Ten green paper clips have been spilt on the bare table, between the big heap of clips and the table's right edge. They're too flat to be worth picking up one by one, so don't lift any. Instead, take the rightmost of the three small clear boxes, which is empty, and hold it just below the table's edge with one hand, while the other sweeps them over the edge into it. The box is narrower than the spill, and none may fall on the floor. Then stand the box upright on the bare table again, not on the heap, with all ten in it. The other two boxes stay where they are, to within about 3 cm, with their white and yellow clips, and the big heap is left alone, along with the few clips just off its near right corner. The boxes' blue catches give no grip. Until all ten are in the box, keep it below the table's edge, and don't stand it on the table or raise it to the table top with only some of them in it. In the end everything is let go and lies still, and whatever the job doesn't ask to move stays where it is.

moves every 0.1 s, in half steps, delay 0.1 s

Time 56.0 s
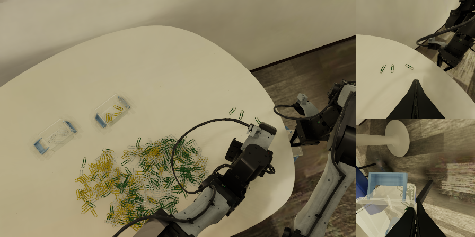C568 R583795348452587486585550515002 L553757341542548577587501452000

L480502492495506504500
L484500496497506505500
L488502501497506505500
L493506501497504505500
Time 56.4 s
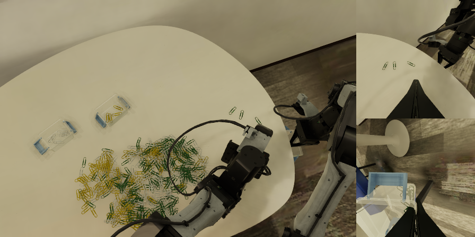C568 R583795348452587486585550515002 L551756340543549576587500451000

L494510499497504505500
L494508499497504505500
L496508500497504505500
L496508500497504505500
L496508500497506505500
L496508500498506504500
L496506500498504504500
L495506502498504504500
L495504502498504504500
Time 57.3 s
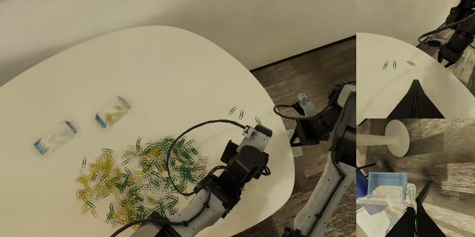C568 R583795348452587486585550515002 L551757339543550576587500451000

L496504503498504504500
L495506502498504504500
L495504502498504504500
L496504503498504504500
L495504502498504504500
L496504503
R492500525500494500500 L487512529499508502500
R483500550500488500500 L477518558502512501500
R479502563500486500500 L475520570502512501500
R483514536496492500500 L479526584504514500500
R487514503491498504500 L492534581504520500500
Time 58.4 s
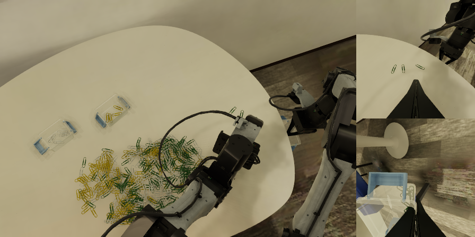C568 R581793357455588487585547522001 L546757347543549576587500451000

R496514487488502505500 L497536571503522499500
R497514487491504504500 L493536575504522497500
R498514490491504504500 L489534578504522497500
R499516493494504503500 L494532573505520498500
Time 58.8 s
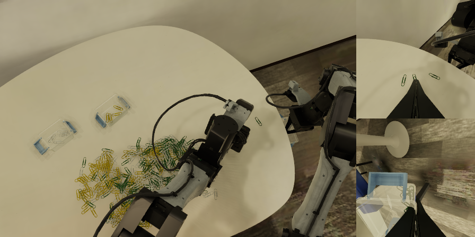C568 R580793357455588485585547523001 L542760359548547574584499446000

R499516493494504503500 L491534574505520498500
R499516493494504503500 L491538574505522498500
R499516493494504503500 L491538570504522497500
R499516493494504503500 L493564544502518501500
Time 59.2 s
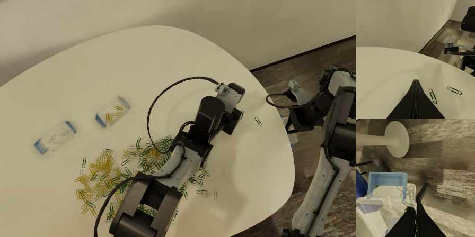C568 R580793357455588485585547523002 L539762371553543573581498442000

R499514493494504503500 L501590516498514504500
R500510496495502502500 L507604499498512504500
R503504499 L513606497498512504500
R503500504 L513598497499510502500
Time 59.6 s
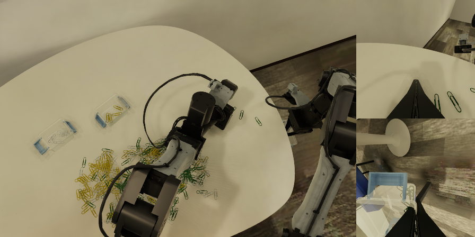C568 R579795356454587482584549521002 L537771376554543572580498440000

R504500505 L515590497502508501500
R504500505 L518588487495504504500
R503502504 L524588476492500507500
R503502504 L529588465486498511500
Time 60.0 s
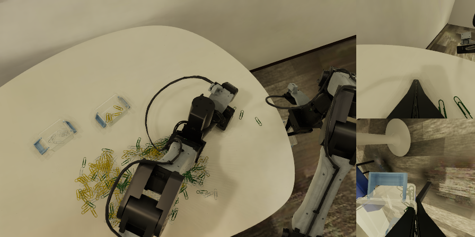C568 R579795356454587482584549521002 L539773378556536575580500440000

R503502504 L536588460483496511500
R503502504 L535590459481494510500
R503502504 L531590462481490510500
R503502504 L525590465481488510500
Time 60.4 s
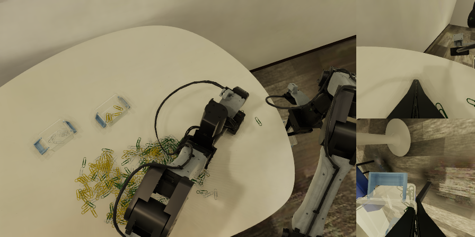C568 R579795356453587482584549521002 L546773375554535577581502442000

R503502504 L524590467481488510500
R503502504 L525590468481488510500
R504500502 L528588467481490510500
L529590470481490510500
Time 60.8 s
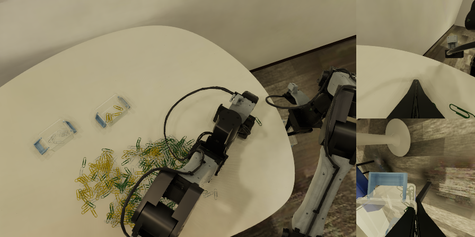C568 R579795356454587482584549521002 L551773372549535580585502447000

L529590470482490513500
L530588473482488513500
L528590472482488513500
L527590474482488513500
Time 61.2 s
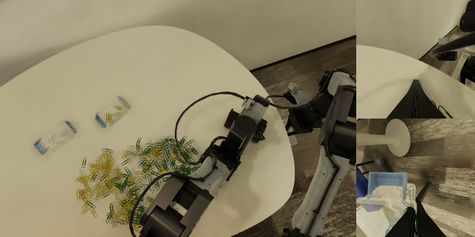C568 R580795356454587483584549521002 L558773369545535582588502452000

L524590474482488513500
L524590476481488515500
L524590476481488515500
L524590476483488516500
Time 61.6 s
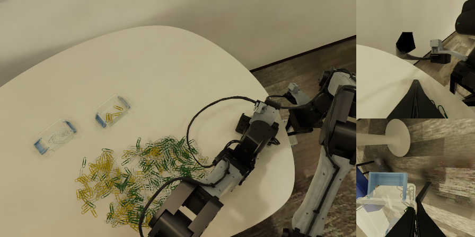C568 R580795356453587483585549520002 L564773367540535585590501457000

L524590476483486516500
L524590476483486516500
L524590479483488516500
L523590478483488516500
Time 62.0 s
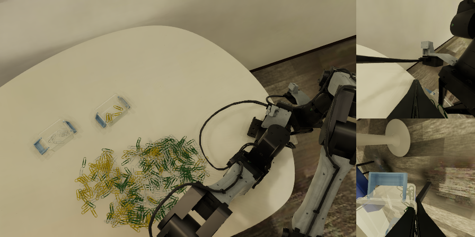C568 R580795356453587483585549520002 L570773366534535587593501463000

L522590480485488517500
L502560483485490517500
L482532486483494516500
L469504491483496516500
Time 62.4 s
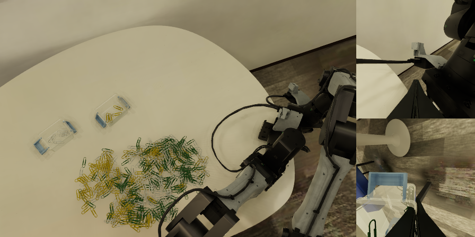C568 R580795356453587483585549520002 L576773364530536589595501468000

L468500492483498516500
L455480495487500511500
L442460499492500507500
L427446505495500504500
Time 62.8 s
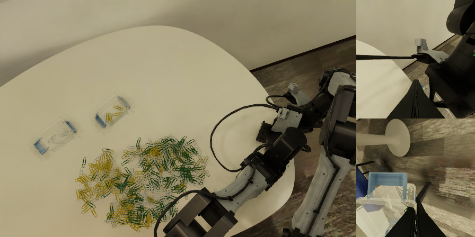C568 R580795356453587483585549520002 L572772362527543586595505468000

L446448513
L456458489497508501500
L463476458495518502500
L460490441491522504500
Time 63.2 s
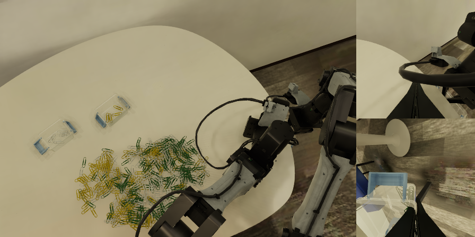C568 R580795356453587483585549520002 L563764363525543587596504471000

L465478441496524500500
L471464447497524496500
L471462451499522497500
L481468472500518496500
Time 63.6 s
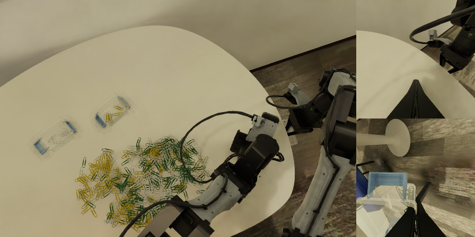C568 R580795356453587483585549520002 L555763349532550580592504461000

L484476478501516498500
L486488479500514500500
L481494476497514501500
L485490481497514501500
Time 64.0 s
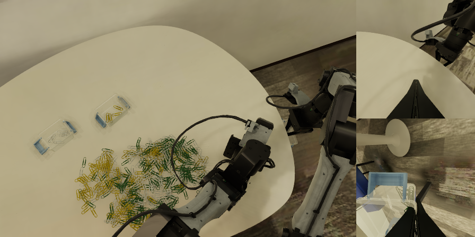C568 R580795356453587483585549520002 L551760344537550578590502456000

L487486486500512500500
L489486490500510500500
L490492488500510500500
L491494491500510500500
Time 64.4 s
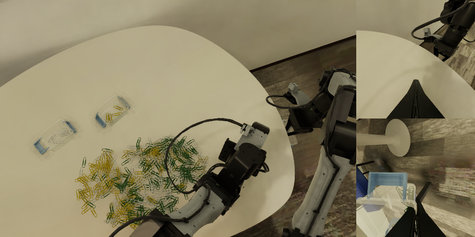C568 R580795356453587483585549520002 L549758341540551576588501453000

L489494490499510502500
L492494494502508501500
L495492497502506501500
L497496501502506501500
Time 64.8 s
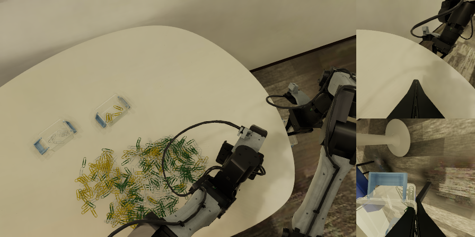C568 R580795356453587483585549520002 L548758339542551575587501451000

L498498504
L498498504
L498498504
L497498505
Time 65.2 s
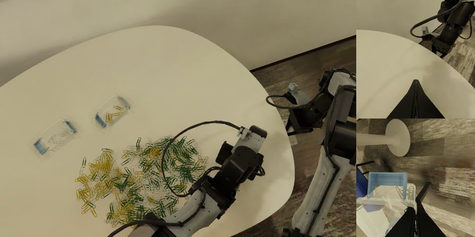C568 R580795356453587483585549520002 L548758339542551575587501451000

L497498505
L497498505
hold
hold
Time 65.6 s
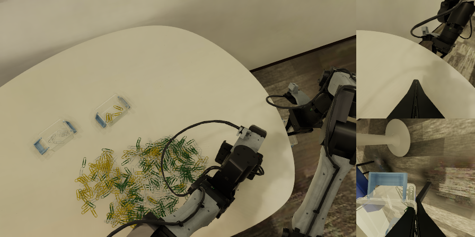C568 R580795356453587483585549520002 L547758339542551575587501450000

hold
hold
hold
hold
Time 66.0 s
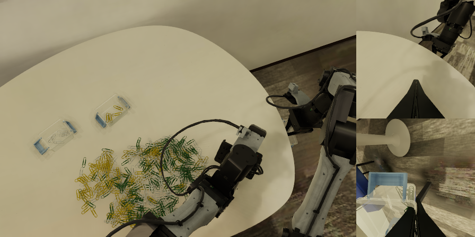C568 R580795356453587483585549520002 L547757339543551575586501449000

hold
hold
hold
R518500505 L475488487497496501514
R536502509 L450478474494492503510
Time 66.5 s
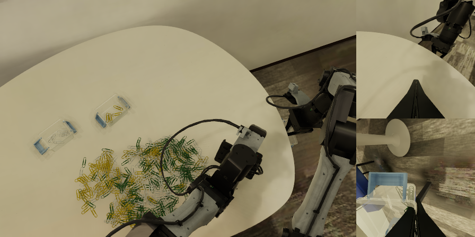C568 R580795356454587483585549521002 L547757339543551574586501449001

R544504511 L438472468492490503507
R543500504 L429468468491488504509
R536492496496498498500 L426480464488486505510
R530484495 L425496461485486508506
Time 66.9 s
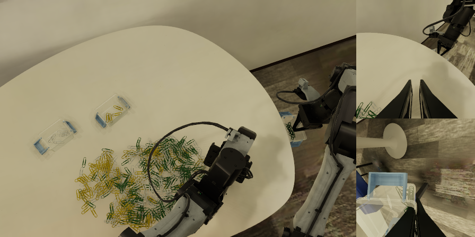C568 R587794359454588485585548521002 L539749335541551576587501451017

R524460497497498492500 L422500460482484509510
R520438497499498488500 L419498461482484509510
R514426498501498485500 L421498461482484509506
R512404506506498480500 L423498462483484507511
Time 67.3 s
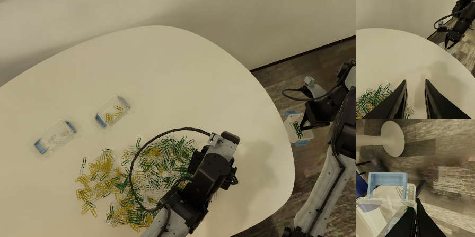C568 R591790359457589483587546521002 L528744329537554576590501456029

R510388519508498475500 L424502461482484509511
R505384521510498472500 L423506458480484508506
R497414514507500479500 L442514468482486509500
R488420510505500478500 L440512464482486509511
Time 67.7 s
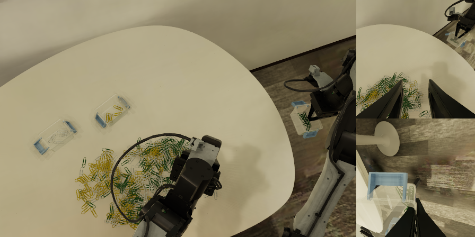C568 R593776362467594486590535525002 L517739325532557576592500461040

R486422511504500475500 L433510461481486510511
R483418516507500474500 L423506458479484510506
R460424513510500476500 L419498456482484509510
R444436505509500478500 L418500453480484508510
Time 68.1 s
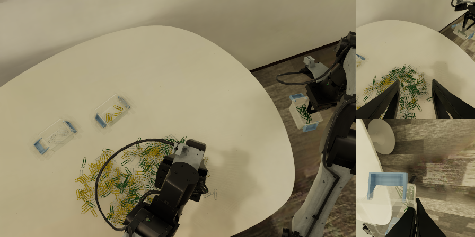C568 R590767363477596486593526528002 L508735320527560576594500466052

R437454497507502481500 L423508453478486509506
R428476492506504485500 L449520464480490508500
R424490490506506485500 L475530474480496508500
R420496493509506487500 L493534483483498507500
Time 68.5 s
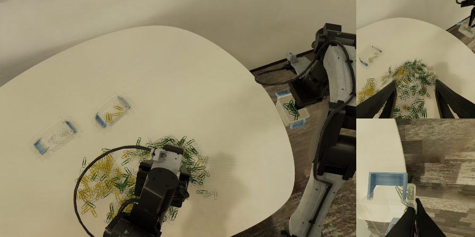C568 R579761362485598486593518531002 L497731316521562576596501472060

R445492503513506489500 L496532487486498506500
R444496507514506489500 L497526492489498503500
R439502509516506490500 L499524493489498503500
R447504506514508491500 L499522493489498503500
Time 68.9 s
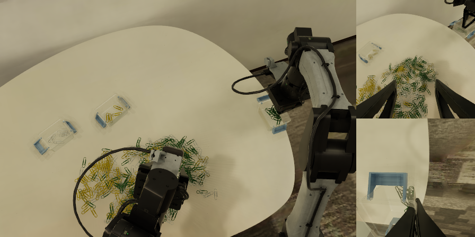C568 R568763360490598486593514533002 L497732315520564574596501472060

R457518509513506493500 L499522493489498503500
R474532516514508494500 L501522494490498502500
R490542515513508496500 L501520494490500502500
R496546516513506496500 L500520496490498502500
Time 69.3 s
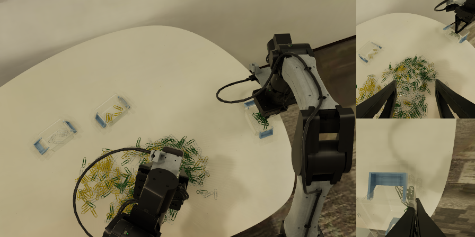C568 R561766358493599486593512534002 L497732315520564574596502472060

R498542521514506498500 L500520496490498502500
R496542521513504497500 L500520496492498503500
R496530521512504499500 L500520496492498503500
R496522516510504498500 L500520496492498503500
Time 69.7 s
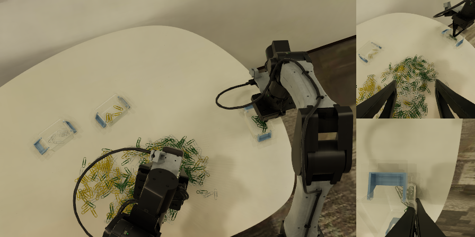C568 R561772358493599488594510532002 L497732315520564574596502472060

R496520516508504497522 L500520496490498502500
R495520513507504499522 L500520496490498502500
R495518513505504498515 L500520496492498503500
R496516507 L500518496493498501500
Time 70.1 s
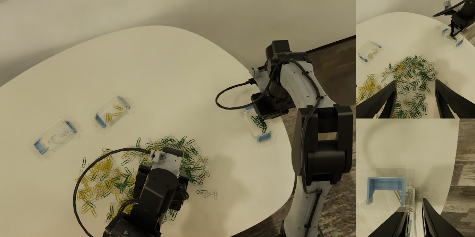C568 R561773359493599491594509532022 L497733314520565573596502472060

R497516505 L499516497493498501500
R497516505 L499516497493498501500
R498486508507502499500 L502516496493498501500
R501456512512502499500 L500516496493498501500
R503428513516502499500 L499516497493498501500
R503400515522502500500 L499516497493498501500
R502406519524502501500 L502516496493498501500
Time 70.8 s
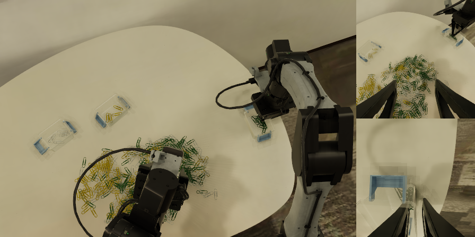C568 R561772359493599491594509532022 L497733314520565573596502472060

R502404517529502501519 L499516497493498501500
R502414510530502502519 L499516497493498501500
R501418507530502502510 L500516496493498501500
R501438507526502502500 L499516497493498501500
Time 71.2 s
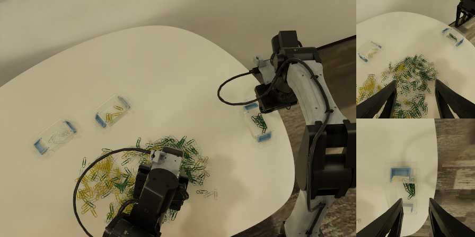C568 R561758361493600503594506533040 L497733314520565573596502472060

R501448507524502501520 L499516497493498501500
R501460507521502502520 L499516497493498501500
R500460509521502502511 L499516497493498501500
R501456512523500503500 L499516497492498503500
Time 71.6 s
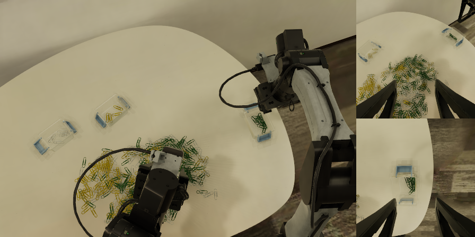C568 R561751361492599511594504533060 L497733314520565573596501472060

R500458513523502503500 L499516497495498502500
R501462512521502502500 L501510498
R499464511521502502500 L501504498
R498464512521500502500 L501504498
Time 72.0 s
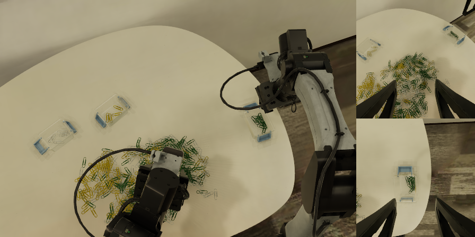C568 R561747361492598516594502533060 L497734314520567572596501473060

R500464513521500502500 L501504498
R500468513519500503500 L501504498
R500476513516502504500 L501504498
R498480512514500503500 L500504500
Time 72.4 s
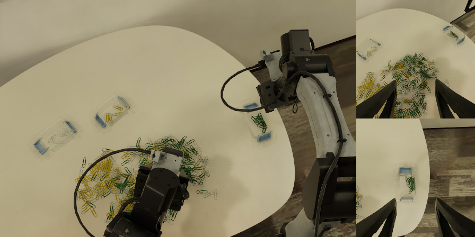C568 R561745361492598520594501533060 L497734314520567572596501473060

R498482512512500502500 L500504500
R498482512512500502500 L500504500
R498482512512500502500
R498482512512500502500 L498504499
R498482512512500502500
R498480512514500503500
R499482511512500502500
R499486506508500502500
